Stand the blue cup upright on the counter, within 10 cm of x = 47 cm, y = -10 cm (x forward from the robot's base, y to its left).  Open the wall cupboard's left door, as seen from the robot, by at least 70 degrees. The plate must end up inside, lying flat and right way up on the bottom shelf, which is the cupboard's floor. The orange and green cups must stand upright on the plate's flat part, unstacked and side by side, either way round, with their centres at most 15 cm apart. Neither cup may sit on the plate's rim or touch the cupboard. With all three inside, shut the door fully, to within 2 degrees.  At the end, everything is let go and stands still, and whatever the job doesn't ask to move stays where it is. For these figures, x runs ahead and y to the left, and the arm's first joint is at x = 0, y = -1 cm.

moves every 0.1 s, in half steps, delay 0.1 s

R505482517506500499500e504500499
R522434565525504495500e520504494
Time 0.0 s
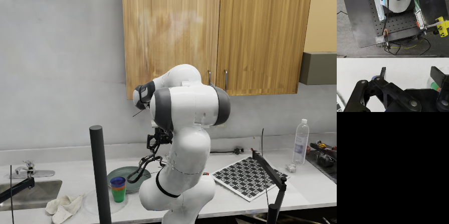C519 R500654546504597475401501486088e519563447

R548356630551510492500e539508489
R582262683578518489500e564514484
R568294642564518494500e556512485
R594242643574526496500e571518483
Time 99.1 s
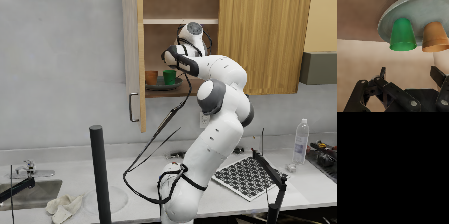C519 R510563650476552582404501471089e551574491

hold
hold
hold
hold
hold
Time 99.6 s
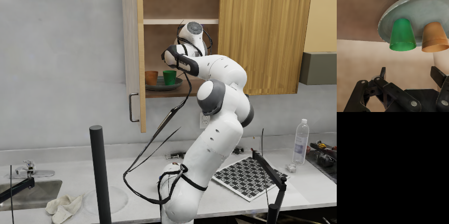C519 R510563650476552582404501471089e551574490

hold
hold
hold
R501496472492504500460
R503492442484508499460
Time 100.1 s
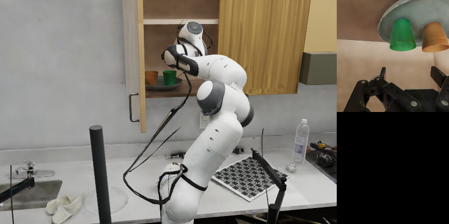C519 R510563649476552582404501471088e551574489

R504486415478510498460
R502486427484510497460
R503490425484510497460
R503494421484510497460
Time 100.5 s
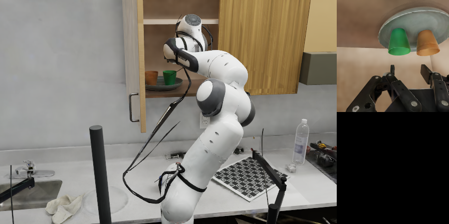C519 R511561639480560577403500475052e550572484

R504494409482510498460
R504490427486508499463
R505488424488506500473
R504488419489506502483
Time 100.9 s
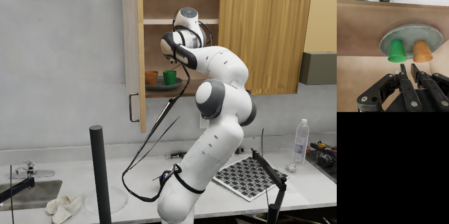C519 R511560628486567572402500480013e549570477

R504486405487506502492
R503484421491504502500
R504482417493502505500
R505482411493502505500
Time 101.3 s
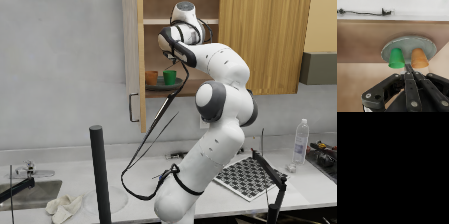C519 R511559617490573568401501485000e548569471

R506482399493502505500
R506482416497502505500
R507482414497502504500
R508484410497502504500
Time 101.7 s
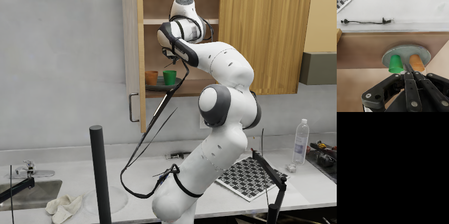C519 R511558605492576564401500487001e550570465

R508484400497502504500
R506482418
R509482414501502504500
R510482408499502504500
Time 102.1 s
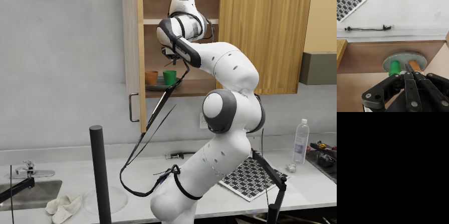C519 R511557593493579561401500489001e552571460

R510482398
R508482416
R509482412503500505500
R508484408501500504500
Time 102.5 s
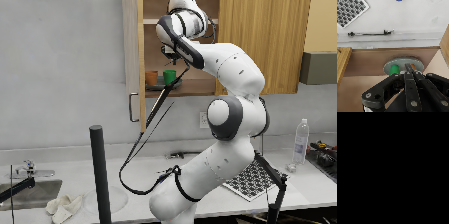C519 R511555582494580560400500490001e554574454

R508484398
R508484416
R509484412
R510486408503502505500e521532447
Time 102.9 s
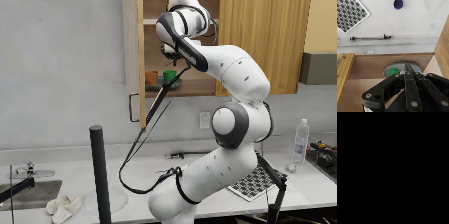C519 R511554570494581558400500490001e556576449

R508486398e519536443
R508486416503502505500
R509486414505500503500
R510488410505500503500
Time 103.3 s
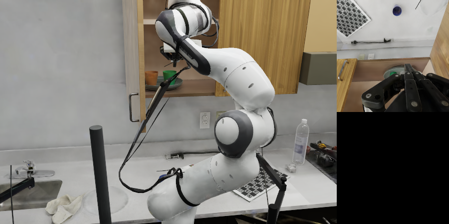C519 R510553558495582558400500491001e557579443

R508488400505500505500
R508488416505500505500
R509488412507500505500
R508490410507502504500
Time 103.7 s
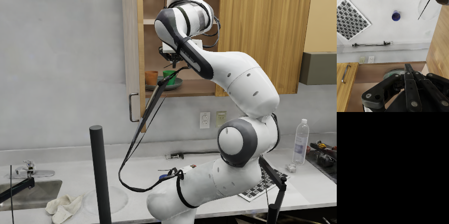C519 R509552546494582557400499491001e558582438

R504490399505502503500
R506490418505502503500
R503492415505502503500
R501494413505500505500
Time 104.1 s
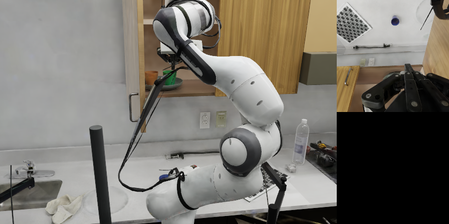C519 R508552534495582557400500491001e559585433

R497496402505500505500
R502494419507502505500
R498496418505502503500
R492498415504504503500
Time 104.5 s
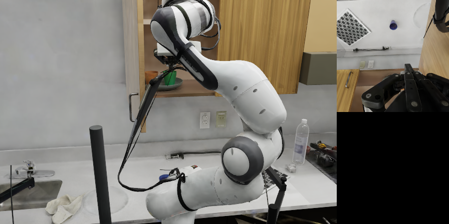C519 R505552523495582557400500491001e559587430

R484500407
R490496425504504503500
R484498426503506505500
R478500424501508504500
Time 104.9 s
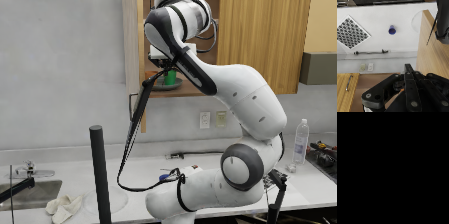C519 R501553512496583556400500492001e558589426

R467500418501510504500
R477496432502510502500
R467496442504516503500
R453498450502522502500
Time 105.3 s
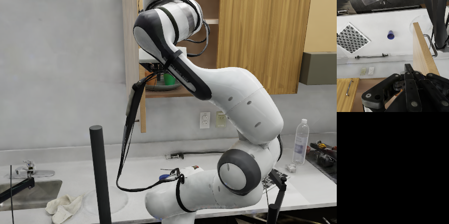C519 R495555502498584554400501496001e555589423

R438500451502526502500
R450496464502522502500
R445496479504526501500
R439494490504530503500
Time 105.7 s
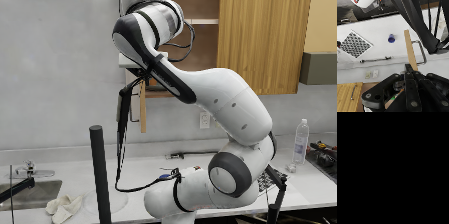C519 R485558496504584553400501506001e549587420

R430494492505534503500
R423494507506538501500
R419494519508540502500
R426490524508536502500
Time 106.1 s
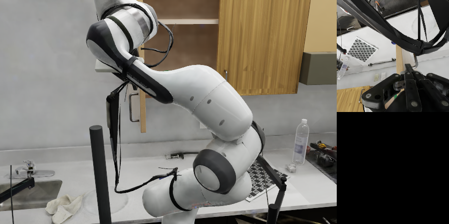C519 R475562497514584552403503523001e539583418

R444486548508532502500
R463480566509526504500
R477478577509524504500
R505472556509516504500
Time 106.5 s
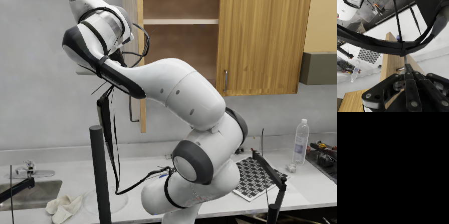C519 R467566505524584548408504538001e529578420

R530468532512508502500
R545462511514502503500
R551460498513500505500
R550464494514498503500
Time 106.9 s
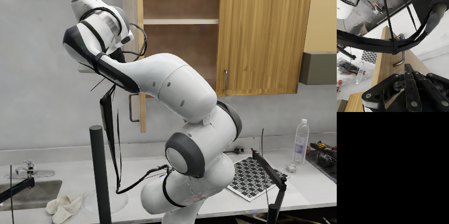C519 R469566512527585545411504545001e526575422

R549470491512496500500
R546476493513494498500
R544480492511494498500
R550480496511494498500
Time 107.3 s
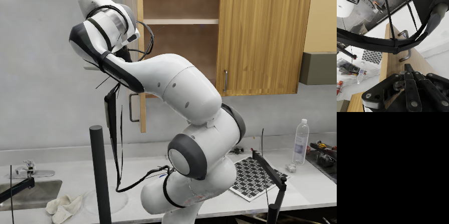C519 R473564512526585546411502546001e527576421

R555480499511492498500
R576480507513492498500
R595480515513490496500
R610480522515490497500
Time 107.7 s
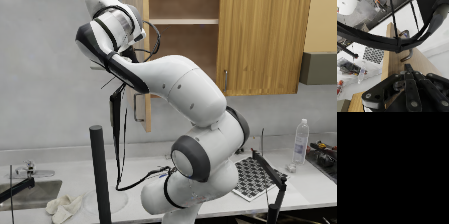C519 R479564513526585546411503545001e530578420

R594482519515490499500
R593484522515490499500
R593484526515488497500
R600484532515488497500
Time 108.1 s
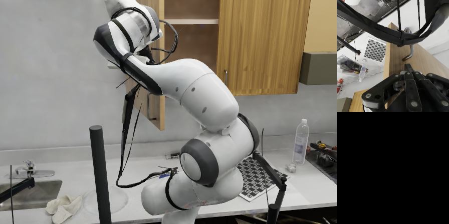C519 R491564517526584547410503544001e535581419

R586484527515490497500e541540478
R588484532515490497500e541538479
R589484536515490497500
R595484543515488497500
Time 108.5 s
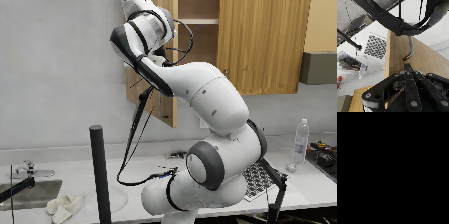C519 R502564522525583549410503543001e539583418

R582484537515490497500
R584484541515490497500
R581484544515488497500
R586482552515488497500
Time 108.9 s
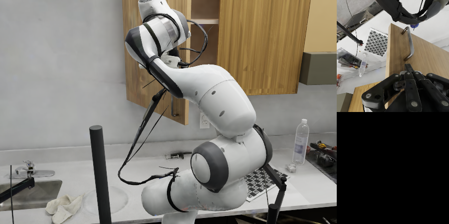C519 R513564528525582551409502541001e542585417

R573484545513488496500
R574484549513490496500
R575482555513490496500
R579482563515488497500
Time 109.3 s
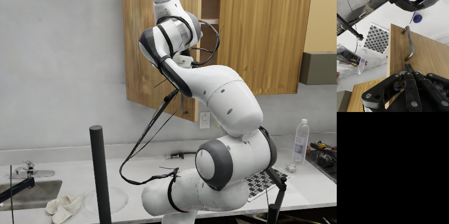C519 R523564536524582553408502540001e545586419

R567482554513490496500
R566482558513490496500
R565480564513490494500
R569478575513490494500
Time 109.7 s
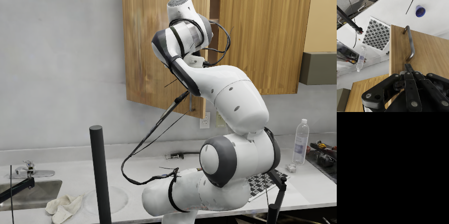C519 R532564544523580555407500538001e548586421

R558480567511490494500
R557480572509490494500
R556476576509490494500
R559472585511490494500
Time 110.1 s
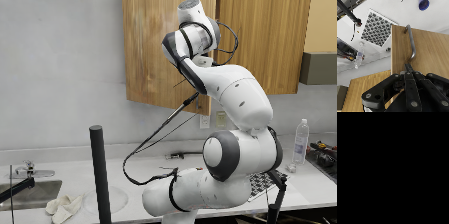C519 R539565553522579557407500536001e550585424

R553468574511492494500
R552468579509492496500
R551466583509492494500
R553464594511492494500
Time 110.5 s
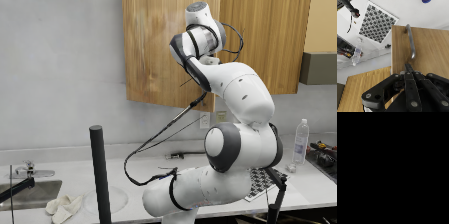C519 R546566563521578559406500534001e552583428

R547464581509492494500
R544464586509492494500
R543464590509492494500
R544464598511492494500
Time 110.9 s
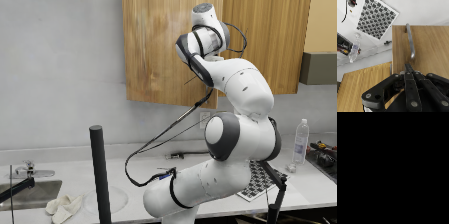C519 R551566574520577560405500532001e552579434

R540464585509492494500
R537464591509492494500
R534464594509492494500
R534464605512492492500
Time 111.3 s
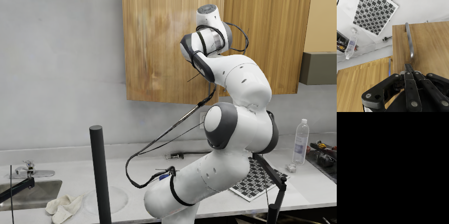C519 R554566586519577562405499530001e552576442

R531464590510494492500
R528464593510494492500
R524464596510494492500
R522464604509492494500
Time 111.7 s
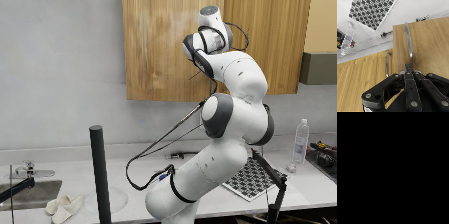C519 R557566598519575563404499529001e552573450

R521464592509492494500
R516464585509494494500
R512464574509494496500
R508466565507494495500
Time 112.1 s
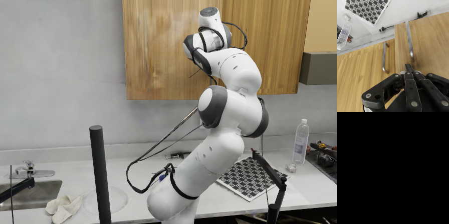C519 R558566610519574565404500528001e550570459

R507468558507492497500
R508468551507492497500
R508468544507494497500
R507470538507494497500
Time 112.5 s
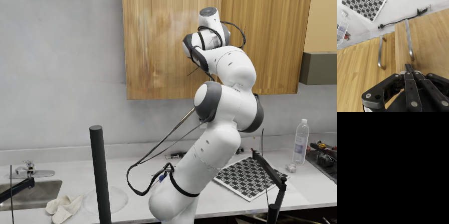C519 R558565616519573565404500527001e548569465

R508470534507494497500
R506472534507494497500
R506472534507494497500
R506472530507494497500
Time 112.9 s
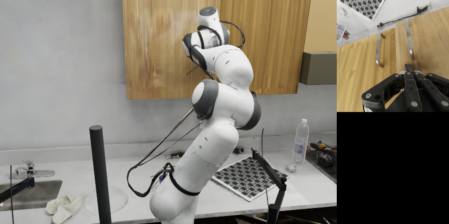C519 R559565620518573565404500527001e547568468

R508472524507494497500
R507474518507494497500
R507474516507494497500
R506476513507494497500
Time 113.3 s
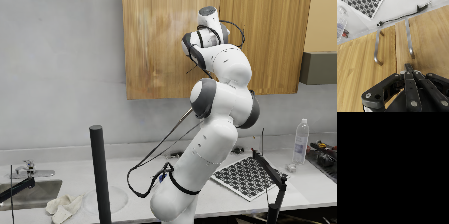C519 R559564621519573566404501527001e546568469

R506480511505494497500
R503488507
R501494504
R499496504
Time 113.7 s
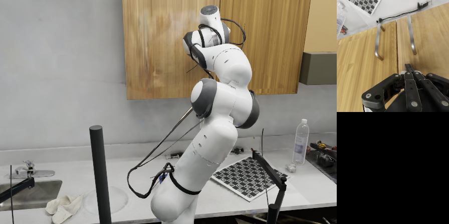C519 R559562623518571568403501524001e546568470

R499496504
R499496504
R499496504
R499496504
R499496504
R499496504
R499496504
R499496504
R499496504
R491464474
R485430444
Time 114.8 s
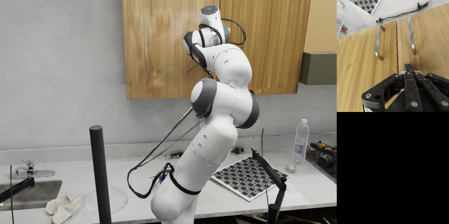C519 R560562623518571568403502524001e546568470

R478404416502500500540
R477394391498502502540
R478394382498502502540
R481398380496502501540
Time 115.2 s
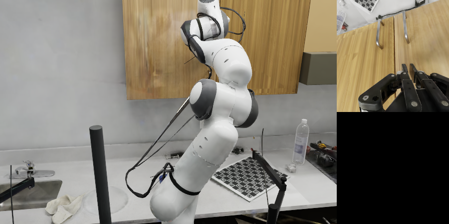C519 R556547614518570570403501524017e545567468

R487434410496500501540
R494468440494500499540
R501496465494502499540
R503510476494502499540
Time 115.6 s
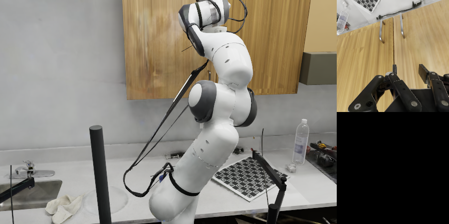C519 R553536604517569570403500523053e544567465

R504512478494502499531
R504510478494502499521
R502508482496502499512
R501504486
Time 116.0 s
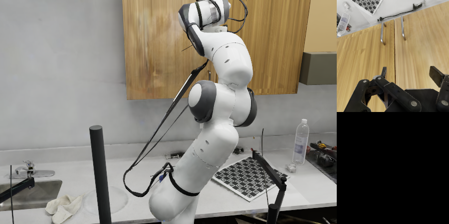C519 R554536603517571569403501523087e544567465

R500504492
R499506496
R500506500
R498506502
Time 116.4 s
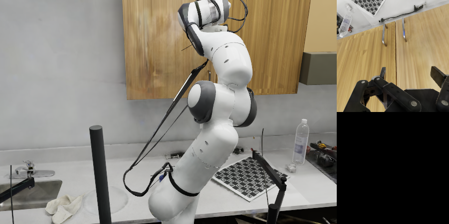C519 R554536601518571568403502524089e543567464

hold
hold
hold
R500496502
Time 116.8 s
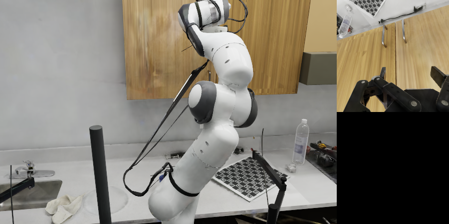C519 R554537601518571568403502524089e544567464

R500496502
R499496504
R499498504
R499498504
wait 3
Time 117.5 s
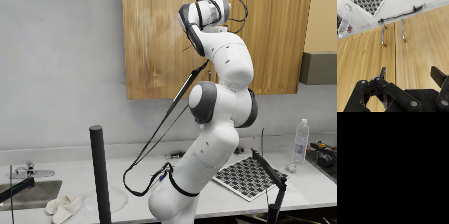C519 R554537601517571568403502523089e544567464

hold
hold
hold
hold
hold
